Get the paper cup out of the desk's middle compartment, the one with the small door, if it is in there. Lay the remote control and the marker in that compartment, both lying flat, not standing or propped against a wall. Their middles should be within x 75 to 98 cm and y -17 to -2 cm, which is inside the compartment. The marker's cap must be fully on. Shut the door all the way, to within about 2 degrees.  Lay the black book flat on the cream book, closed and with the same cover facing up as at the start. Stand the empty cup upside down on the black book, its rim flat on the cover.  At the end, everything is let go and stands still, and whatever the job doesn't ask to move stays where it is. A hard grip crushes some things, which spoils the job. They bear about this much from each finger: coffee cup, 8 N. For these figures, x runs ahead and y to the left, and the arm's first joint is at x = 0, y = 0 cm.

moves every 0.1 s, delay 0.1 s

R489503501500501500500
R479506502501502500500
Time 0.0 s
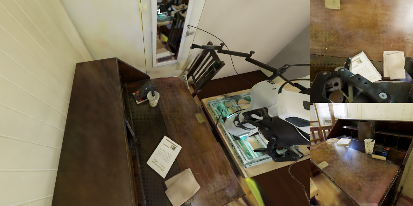C558 R580599275489599510530512405088e690540326

R465510503501504500500
R453513505502506500500
R446514505502507499500
R456509503502505499500
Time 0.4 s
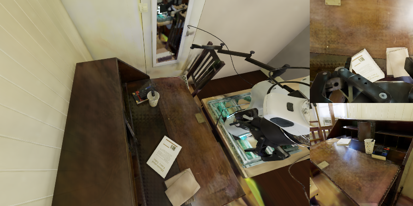C558 R571603276489599511527513405088e685537323

R455508502501506500500
R453507502501507501500
R448508503501508502500
R458506503502506502500
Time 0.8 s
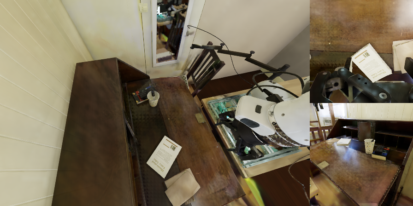C558 R560606277490599512522514403088e676533318

R456508503502507502500
R454509503501508504500
R449511504501509505500
R458508503501507504500
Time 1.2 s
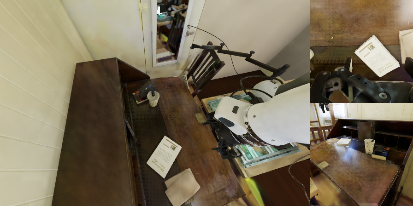C558 R549610278488598513515515402088e667530315

R457510504502508505500
R454510504502509506500
R449512504501510508500
R459509503501508506500
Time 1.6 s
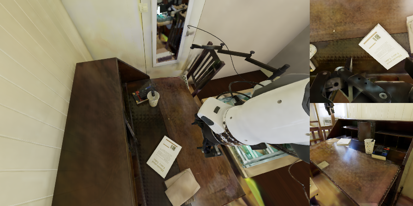C558 R538614280484598515507516402088e659528313

R457511504501508507500
R454511505500509508500
R449513506500510510500
R459510505500508508500
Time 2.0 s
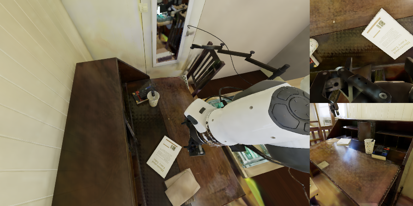C558 R527618282478596516498516401088e651527311

R458511505500508509500
R455511505500509511500
R450513506500510513500
R459510504499507510500
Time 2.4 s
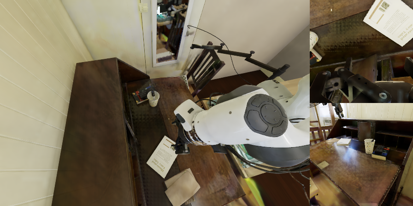C558 R516622284470594518489515402088e643527310

R458512505499507511500
R454511506498508513500
R450512507498509515500
R448514507498508516500
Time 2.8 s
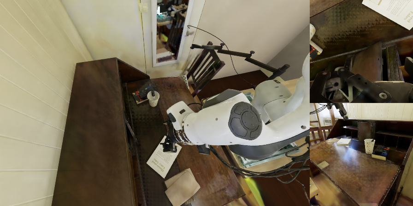C558 R505626286460590520480512403088e635528310

R450514507497507516500
R454513505497506515500
R464509503497505511500
R468506502497504510500
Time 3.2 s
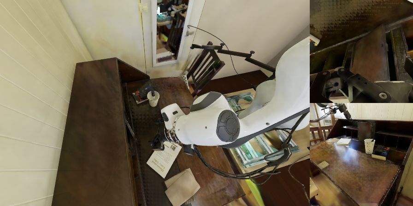C558 R494631289449584521472508404088e627529311

R471502501497503509500
R473501502498503509500
R476501503498502508500
R479501503498502507500
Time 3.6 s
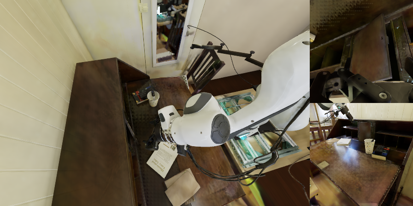C558 R488632289444580522469504405088e622531312

R480501503498502506500
R481501502498501505500
R481501502498501505500
R482501502498501505500
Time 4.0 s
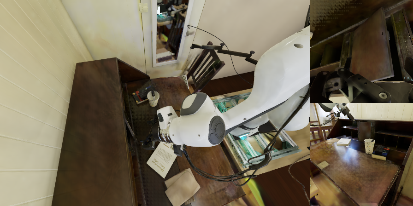C558 R485633290441578522468502405088e619532313

R485500502499501504500
R488499501499500503500
R490498500
R492497500
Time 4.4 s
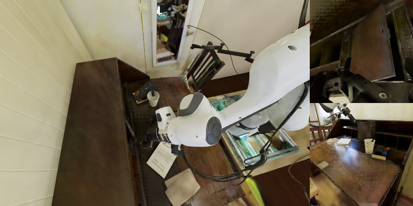C558 R483634290440577522467501406088e618532313

R492497500
R492497500
R493498500
R495499500
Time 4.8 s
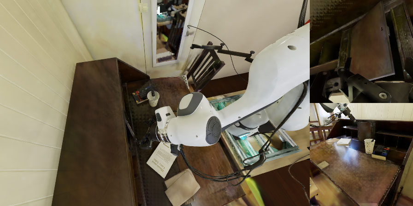C558 R482633290438576522467500406088e617532313

R497500500
hold
hold
hold
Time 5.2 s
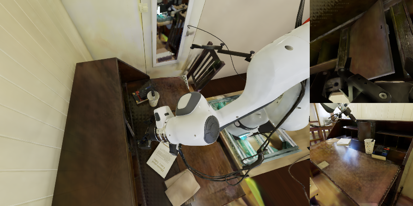C558 R481633290438576521467500405088e616533313

hold
R498504501
R495508502
R488516504
R482522506
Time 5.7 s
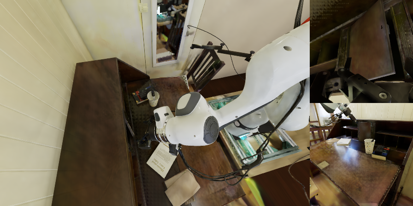C558 R480634291438575522467500406088e614534314

R477527506
R474529506
R481525509499499499500
R489520512499498498500
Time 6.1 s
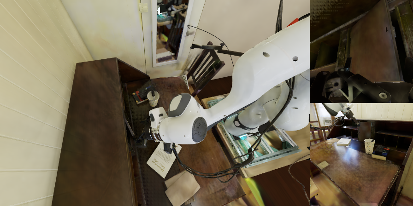C558 R475642294438576522467500405088e608536315

R506509519498495497500
R520499526499493496500
R523494524500493496500
R531491532500494494500
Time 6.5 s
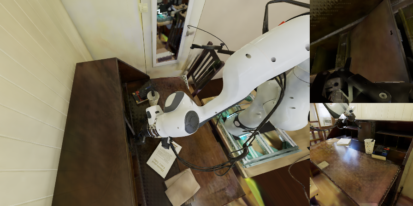C558 R475646298439578516473498404088e606537317

R536487537500493494500
R533486533501494495500
R531483540501494495500
R529481545501494495500
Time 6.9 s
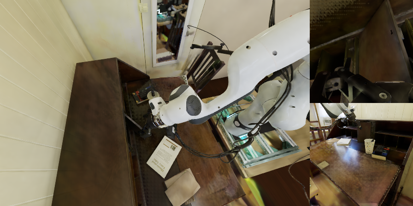C558 R481645305443582510480498402088e611535319

R524481540501495496500
R519480546502494497500
R515479551502493498500
R510480543501494499500
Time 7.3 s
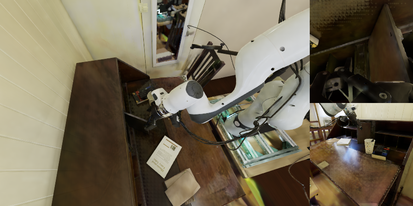C558 R487645315448585505488499401088e616533320

R504480546501494501500
R499480547501493502500
R494482546501491503500
R490484542501491503500
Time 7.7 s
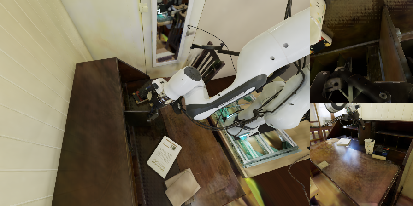C558 R488642330448585502494499400088e619532321

R497483529501491501500
R504481517500491499500
R519475500499491497500
R533467487498492495500
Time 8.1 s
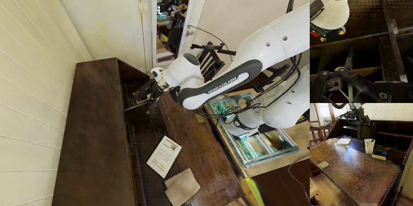C558 R486637340445584500501500400088e621531321

R543481490497488492500
R548499497497485489500
R545512503497485490500
R537519517497487492500
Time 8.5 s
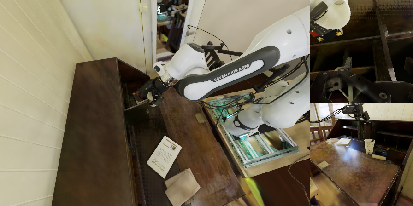C558 R494633340452587493511498401088e626529319

R529519526496488495500
R524517532496488497500
R518514525496490499500
R512514525495490501489
